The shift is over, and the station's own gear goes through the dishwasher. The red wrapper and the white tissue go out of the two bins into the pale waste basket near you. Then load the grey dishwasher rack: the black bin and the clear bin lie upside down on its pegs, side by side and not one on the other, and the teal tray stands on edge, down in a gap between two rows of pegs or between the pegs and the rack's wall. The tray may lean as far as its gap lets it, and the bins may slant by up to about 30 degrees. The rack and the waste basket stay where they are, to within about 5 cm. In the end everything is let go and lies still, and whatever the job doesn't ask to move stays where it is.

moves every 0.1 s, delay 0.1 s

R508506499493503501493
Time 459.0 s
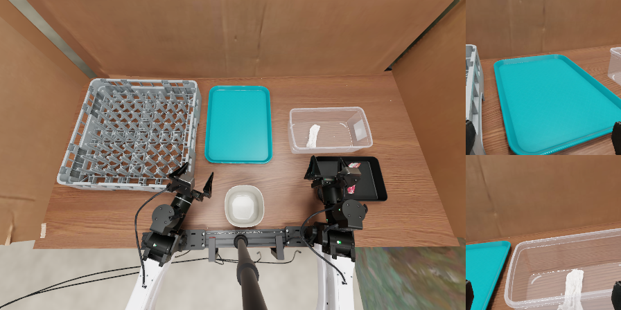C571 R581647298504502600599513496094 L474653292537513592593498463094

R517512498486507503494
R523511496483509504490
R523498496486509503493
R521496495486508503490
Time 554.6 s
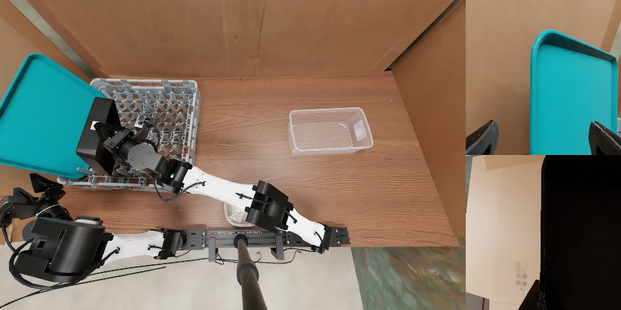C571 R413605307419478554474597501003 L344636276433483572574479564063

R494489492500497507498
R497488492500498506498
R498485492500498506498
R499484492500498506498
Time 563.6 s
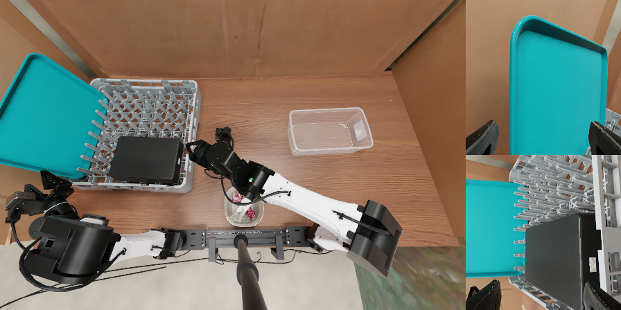C571 R471638304428543554549587496057 L351637279435487575576478561063

R532502502501504492500 L535509514494502498500
R540503503501505491500 L541511517493502498500
R528498504502504494500 L530506511495501500500
R529498504502505494500 L529508509494501500496
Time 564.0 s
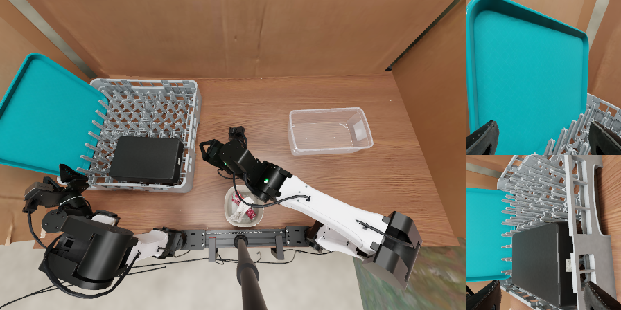C571 R483638304433549556556583494057 L363639285439493579578479558063

R533502503501505492500 L532513511494501499500
R540502504502506491500 L539514515493502499500
R529499505503505494500 L529511510494501500500
R529499504503504494500 L527510509494500500500
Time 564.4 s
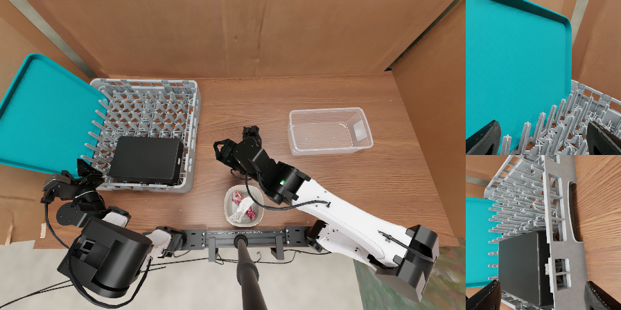C571 R494638304439554559561579492057 L373641290443498582581480555060

R534504503501505492500 L531513511494501499500
R541504503501506490500 L538515514493502499500
R528500503502504493500 L527512508495500500500
R528500503502504493500 L525512507495500500500
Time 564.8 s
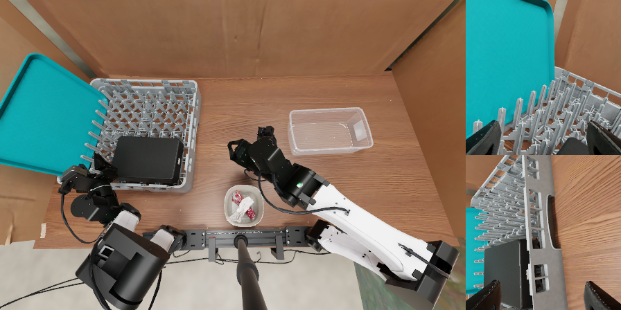C571 R505638304446558561567574489057 L384643296448503585583481552060

R533503503502504492500 L529516510494501499500
R541503503502506491500 L536517514493503498500
R529501503502504493500 L525513508494500499500
R529501503502504493500 L524512506494500500494
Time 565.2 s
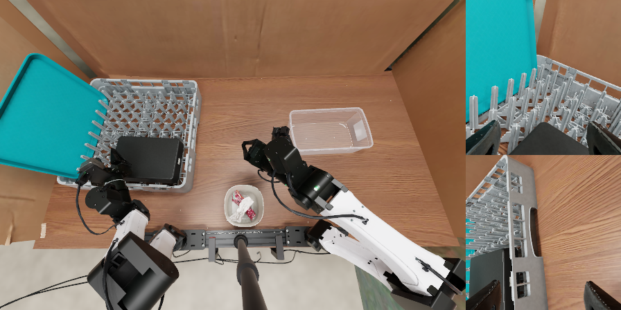C571 R517637304453561564571569486057 L395646302453507588586482548060

R533504502501504491500 L528514508493500500494
R541503501501505490500 L536516512493502499500
R528501502502503493500 L524513506494500500500
R528501502502503493500 L522513504494499500500
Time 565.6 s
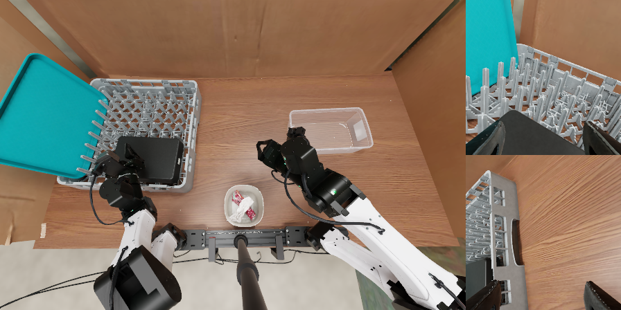C571 R529637304461563567575564483057 L406648307458512590588483543055

R532504500500504491500 L527514506493500499500
R539504499500505490500 L535514509492502499500
R526501501501503493500 L522510504494500500500
R527501500501503492500 L520506504495499500500
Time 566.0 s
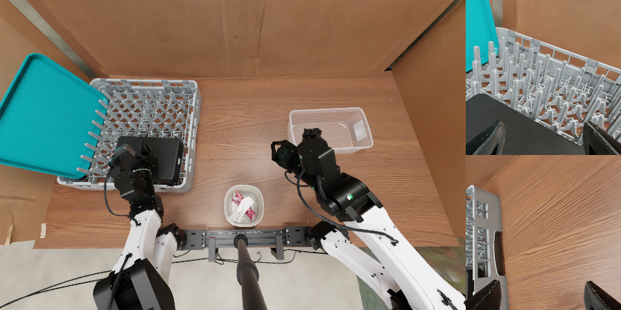C571 R540637303470565570579558479057 L417651312464519591591484539055

R532504499500504491500 L525504507495499499500
R539503498500505490500 L533502512495501499500
R527502499500503492500 L520495508
R526502499500503492500 L519495507498498499500
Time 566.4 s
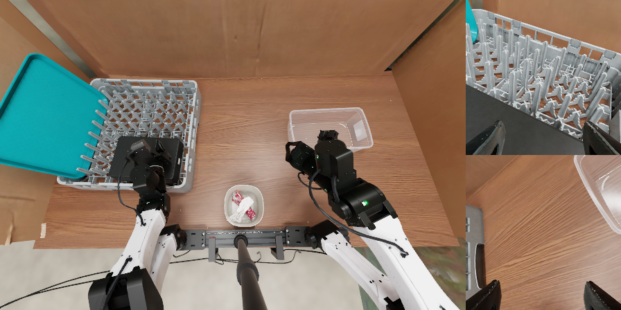C571 R552637302480566572582552475057 L428654315469526591593486535055

R531503498499504491500 L525499507496499499500
R539502496499506489500 L533498510496501498500
R526502498499503492500 L521497507497499499500
R526501498499503491500 L520499506496498499495
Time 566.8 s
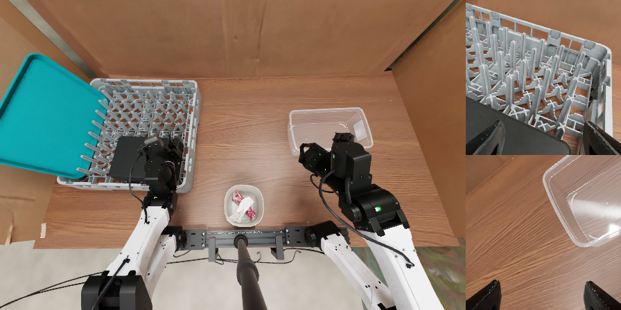C571 R563636301491567573584545469057 L439654318474531591594487531055

R531502497499504490500 L526499506495499499495
R538501495499506489500 L535499508495501499500
R527501497499503491500 L523497506498499499500
R527503497498503491500 L522498505497498499500
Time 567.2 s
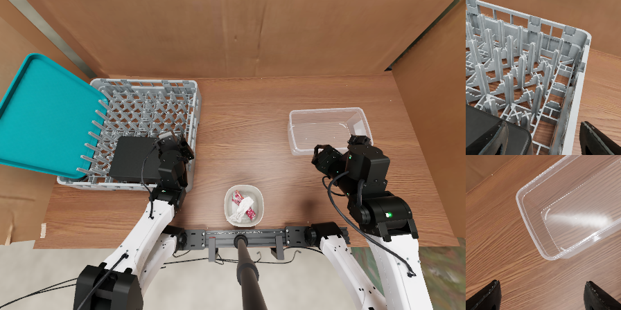C571 R575636299503567574585538463057 L450655321478537590595488528050

R532503496498505490500 L527499505495498499500
R539503494497506489500 L536498507495500499500
R527503495497504491500 L523496505
R526502495497503491500 L522497504498498499500
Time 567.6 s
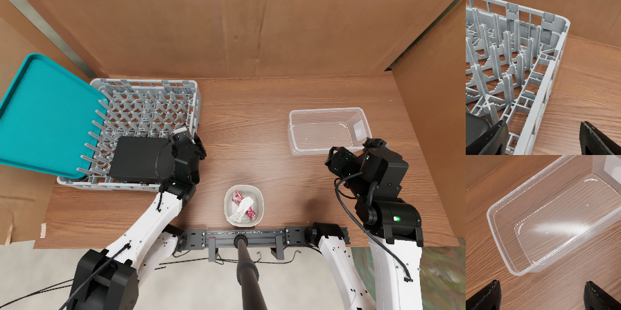C571 R587635297516566573585529455057 L462656323482543588596489525050

R531502494497504491500 L527499503496498500500
R539501493497507489500 L537498505495500500500
R526502496498503492500 L525496504497498500500
R526500497498503491500 L524496504498498499500
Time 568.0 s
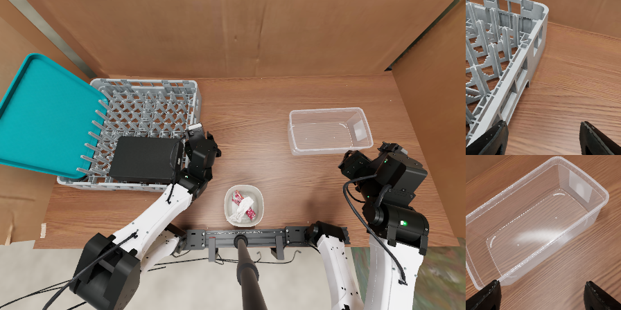C571 R598635293529565571583520448057 L473656324485548586597491522050

R531498495498504491500 L528498504497498500500
R538498493498506489500 L537499505496499500500
R527499496498503492500 L525499504
R526500495497503492500 L525498505499498500500
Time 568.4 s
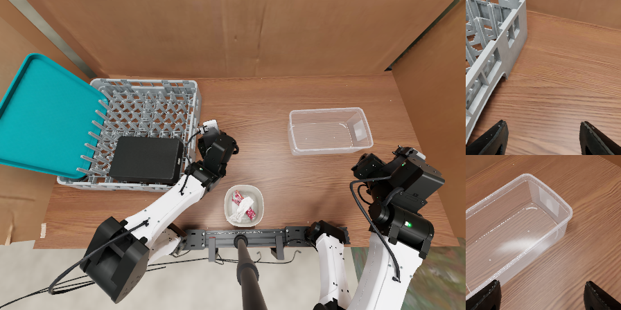C571 R609634290541562567580511441057 L485656325487553584598492520050

R530498493498504491500 L528499505498498501500
R537498490497506490500 L537500505496500501500
R526500494497503493500 L526499503
R513502500497500496500 L526498504499498499500
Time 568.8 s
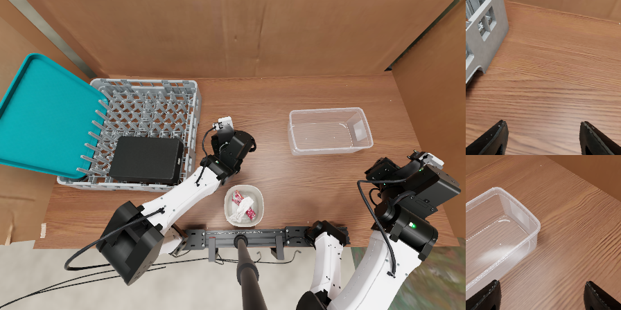C571 R619632286553557563575503434057 L496657327488557581598494518050

R504504505 L530499505498498500500
R503504505 L538501506497500500500
R503503505 L527500504
R503503505 L527500504499499500500
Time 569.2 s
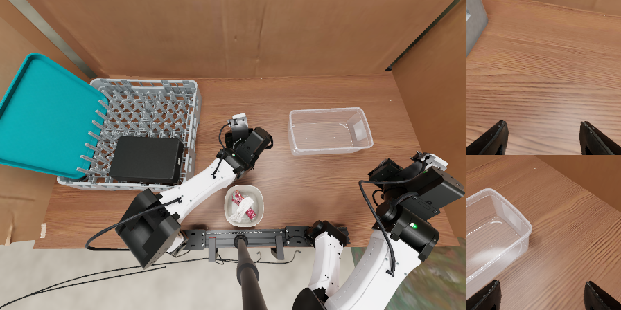C571 R621632285554557562576499435057 L508657329490560579598494517050

R503503505 L531501504498499501500
R503503505 L539502505498500501500
R503503505 L527502503
R502503504 L527501503499500500500
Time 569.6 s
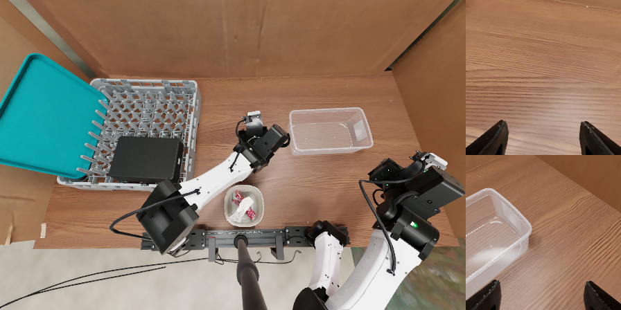C571 R621632286554557562576499435057 L519658330492563577599494514050

R501501502 L530501503498500500500
L539502504498501500500
L528504501
L529505501499501500500
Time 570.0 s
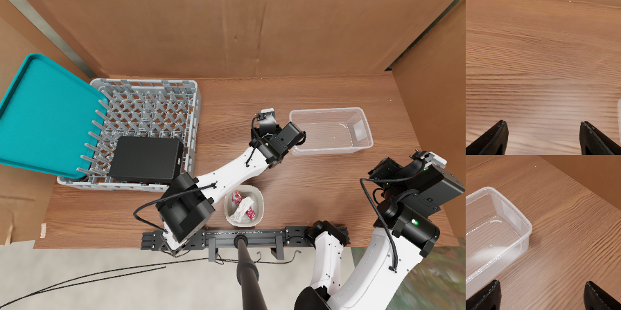C571 R621633286554558562576499435057 L530658332494565576599494513050

L532504501498502500500
L539505501498502500500
L541507497497503499500
L540508497497503499500
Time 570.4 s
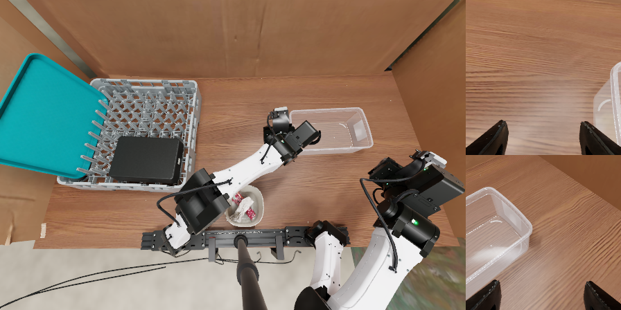C571 R621633286554558562576499435057 L542658332497566575599494510050

L536507497498503499500
L523506497
L518506497499502500500
L516506497
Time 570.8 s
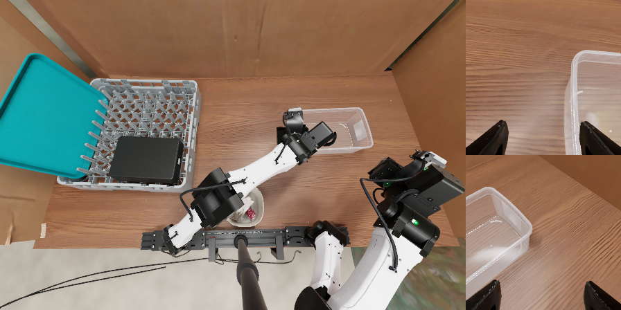C571 R621633286554558562576499435057 L553659332501567574599491507050

L517506497498502501500
L516508496
L513508496
L511507497499501501500
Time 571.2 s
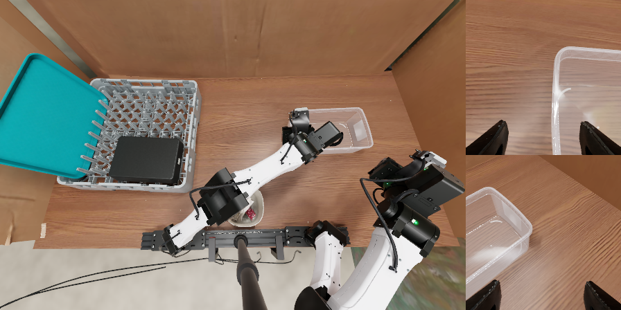C571 R621633286554558562576499435057 L558659332503568573599491505050

L509507497
L509507497
L509508497498501501500
L507508497
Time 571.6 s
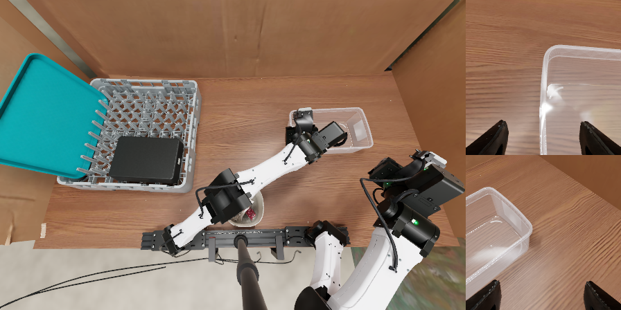C571 R621633286554558562576499435057 L561659332504568573599490504050

L504508497
L502507497
L501507497
L501507497
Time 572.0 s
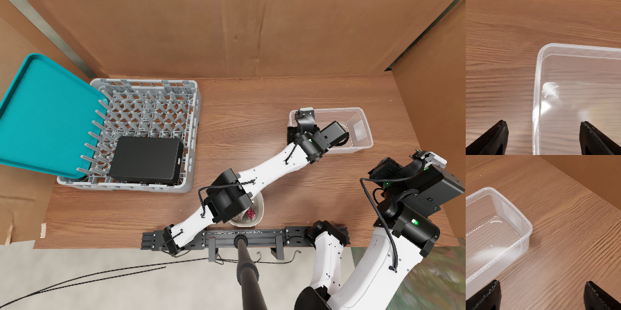C571 R621633286554558562576499435057 L562659332505568573599489503050

L501507497
L501508497
L500508497
L500508496
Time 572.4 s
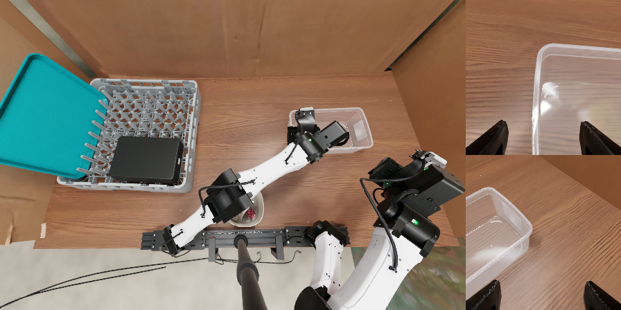C571 R621633286554558562576499435057 L563659332505568573599489503050

L500508497
L500508497
L500508497
L500508497
L500508496
L500507497
L500506498
L499506498
L499506498
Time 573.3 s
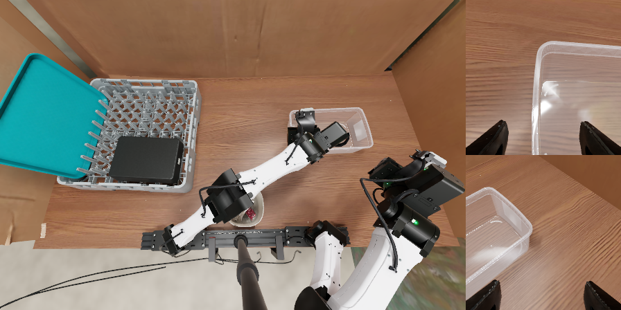C571 R621633286554558562576499435057 L563660331505569572599489503050

L500506498
L499506498
L499505498
L499506498
L499505498
L499505498
L499505498
L499505498
L500518506
L501531514
L500533516
L497535514499499504500
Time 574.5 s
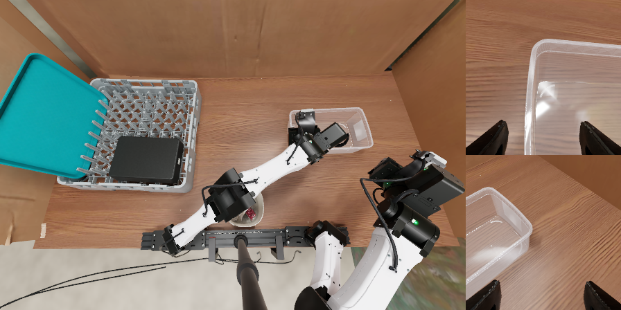C571 R621633286554558562576499435057 L565664333506568573599488503050

L494532515499499504500
L494529513
L494527511
L493520507500500503460
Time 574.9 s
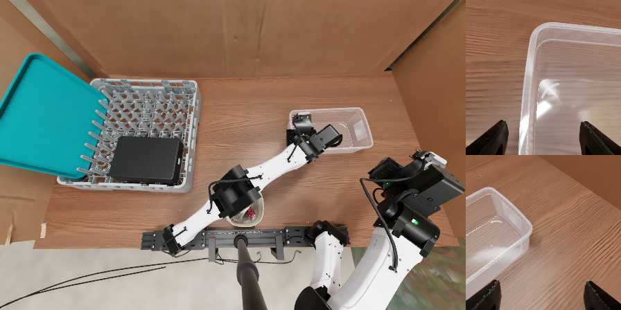C571 R621633286554558562576499435057 L565672336505569573599488504050

L492516505499501503460
L492513504499501504471
L493509503499501503488
L494507503499501503495
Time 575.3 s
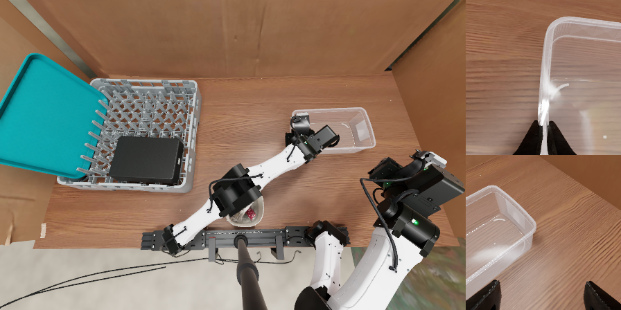C571 R621633286554558562576499435057 L565675337505568573599488504006

L494507502499501503495
L494507502499501503495
L492496500499501503495
L490485498499501503495
L488474497499501503495
L487462496
L488452496
L491446497
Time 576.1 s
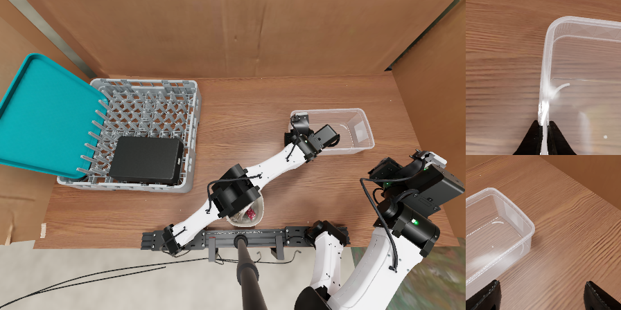C571 R621633286554558562576499435057 L563673335502571571599491505006

L495452499504501498494
L497459502504501497494
L498463504505500496494
L498464505505500496494
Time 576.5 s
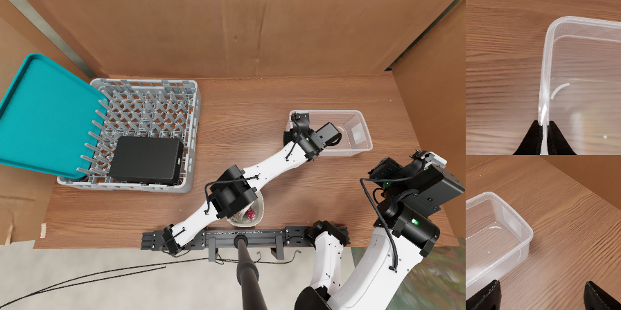C571 R621633286554558562576499435057 L560669334500572569600495505006

L499464505505500495494
L498464505505500495494
L498464504505500495494
L498464505505500495495
L498464505505500495494
L498464505505500495494
L499464504505500495495
L499464504505500495495
L499467504504500495494
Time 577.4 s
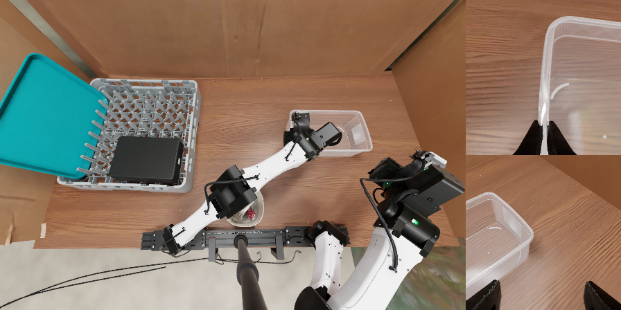C571 R621633286554558562576499435057 L560668334500572570600496504006

L499469504504499495495
L499470503504499495495
L500470503504499495495
L500469504504499494495
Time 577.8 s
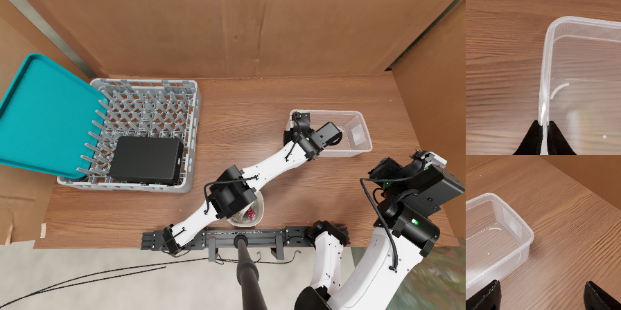C571 R621633286554558562576499435057 L560668334500572569600497503006

L500469504504499494494
L500469504504499494494
L500469504504499494495
L500469504504499494495
L501472503504499495495
L501479503503499496495
L499490502
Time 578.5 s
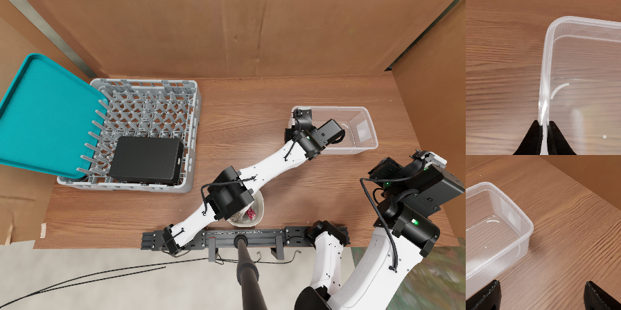C571 R621633286554558562576499435057 L561661334503570571600493503006

L498500501
L498503501
L498503501
L482488507503500507495
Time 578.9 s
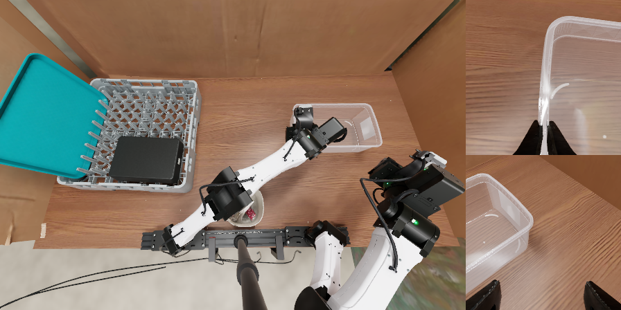C571 R621633286554558562576499435057 L561659334504569572600491503006

L466472514507501513495
L451458519509501519495
L442453522511500523494
L440457521510500525495
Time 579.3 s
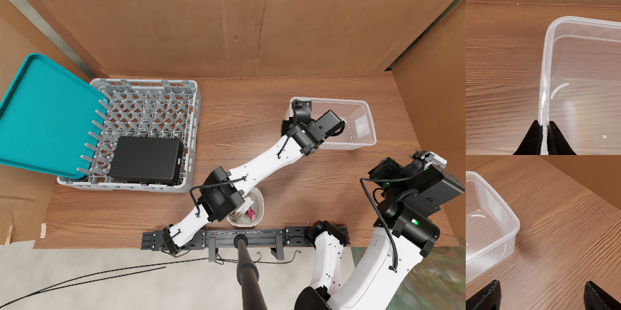C571 R621633286554558562576499435057 L553649338500565576600500500006

L442465518509500528495
L445469517507500529495
L446469517506500530495
L446467516506500529495
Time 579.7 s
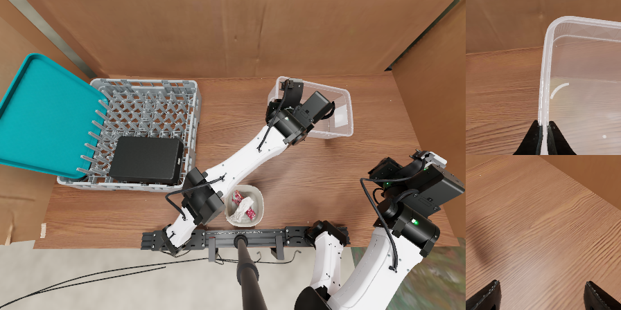C571 R621633286554558562576499435057 L536631344488555583598520501006

L445465515505499529495
L446463515505499528495
L447462515505498527494
L448464515504498527495
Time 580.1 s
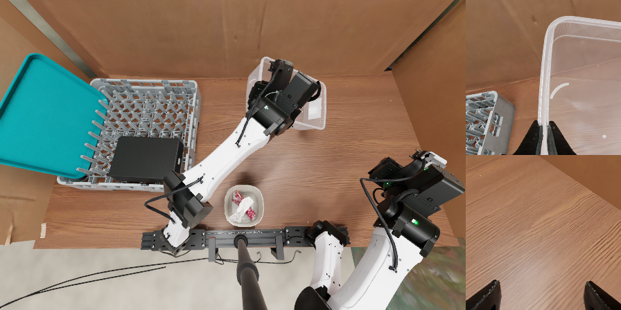C571 R621633286554558562576499435057 L520615349477543587591541503006

L448466514503497528495
L448469514501497528495
L449471513500496528495
L448473513499496529495
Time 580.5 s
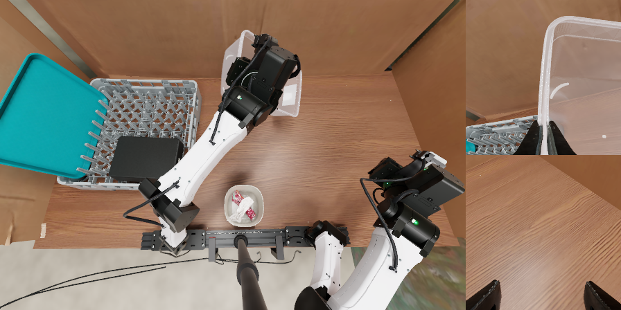C571 R621633286554558562576499435057 L503597354467530590581558511006

L448475513498495529495
L446479514496495530495
L446483515495494531495
L451492515493495530495
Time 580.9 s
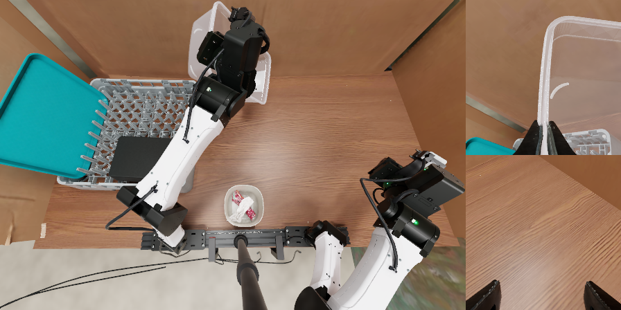C571 R621633286554558562576499435057 L485581358457515589566572520006

L458500515491496529494
L469507515490497525495
L470510518490498524495
L469512520490499524494
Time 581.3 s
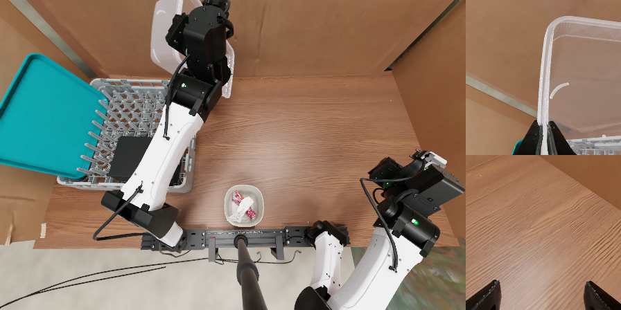C571 R621633286554558562576499435057 L468573360447504585546585525006

L473513519490499522495
L472516519489499523495
L471517520489499523494
L476519519489500520495
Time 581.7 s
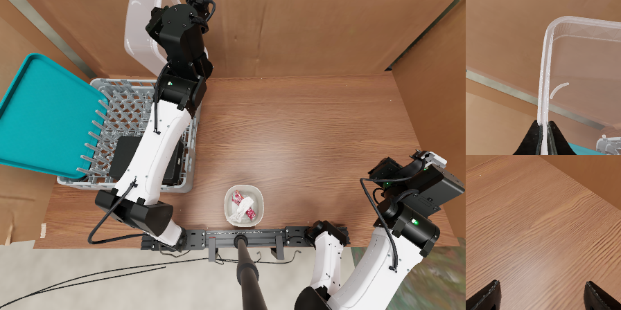C571 R621633286554558562576499435057 L456571363442496581528593525006

L473522519488499521494
L473523520488499522495
L478524519488500520495
L474527519487499521495
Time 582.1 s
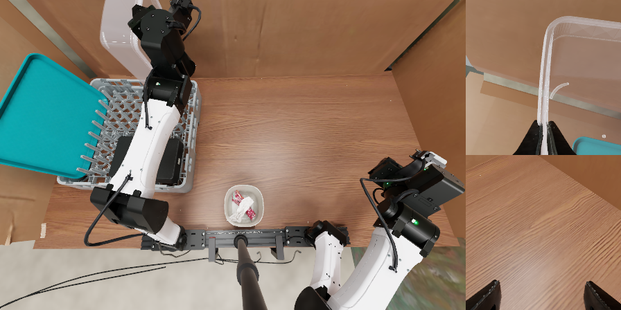C571 R621633286554558562576499435057 L445572366439489578511597522006

L473529520487499522495
L478529520487500519495
L476533520485499520495
L479535520486500519495
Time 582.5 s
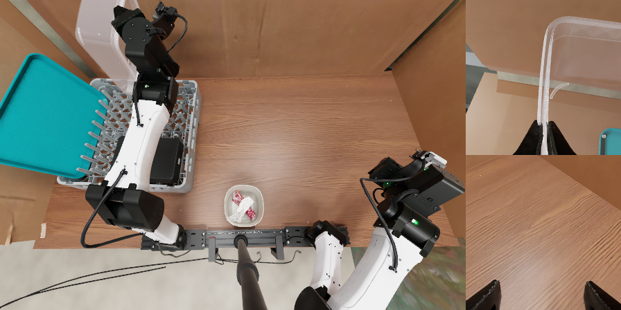C571 R621633286554558562576499435057 L434572367436483575493598517006

L479538521485500519495
L487537521486501514495
L491536522487501513495
L493536523488502511495
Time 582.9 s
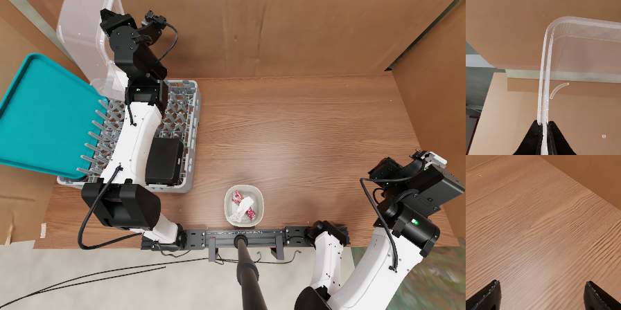C571 R621633286554558562576499435057 L426574367435478573480597512006

L492540524487502511495
L491543524487501510495
L493544525487502509494
L495544525487502508495
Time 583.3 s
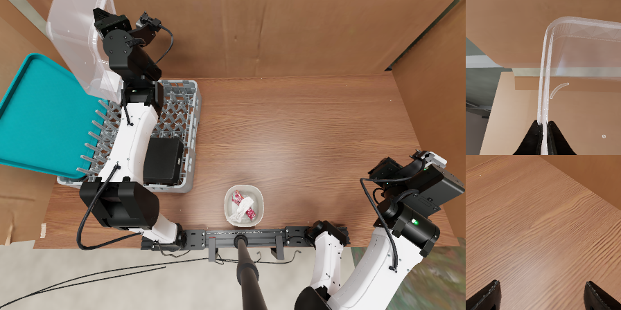C571 R621633286554558562576499435057 L422573367435475572473596509006

L496543525488502508495
L495542525488502508495
L495542525488502507494
L497542524488502506495
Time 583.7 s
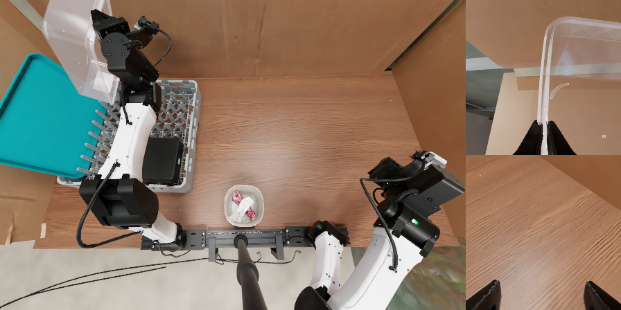C571 R621633286554558562576499435057 L420574368436473572468595507006

L500541523489503505495
L502540523490503504495
L502539522490503503495
L502539522491503503495
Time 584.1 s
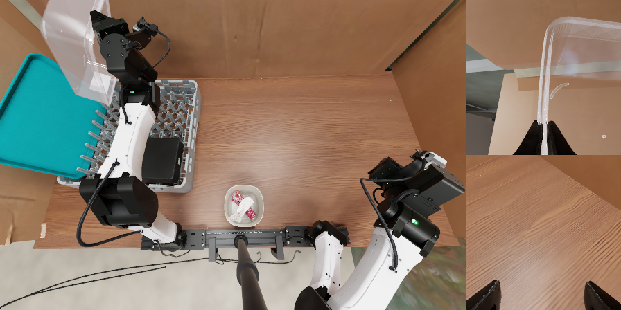C571 R621633286554558562576499435057 L419575368436473572466594505006

L502539522491503503494
L502539522490503503495
L502540523490503503495
L502540522490503503495
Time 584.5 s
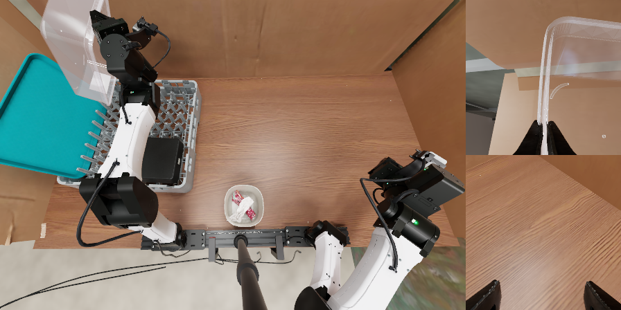C571 R621633286554558562576499435057 L419575368436473572466594506006

L502540522490503503495
L502539522490503503495
L502539522490503503495
L502539522490503503495
L502539522490503503495
L502539522490503503495
L501534519491503502494
L501521512495502502495
L500505504
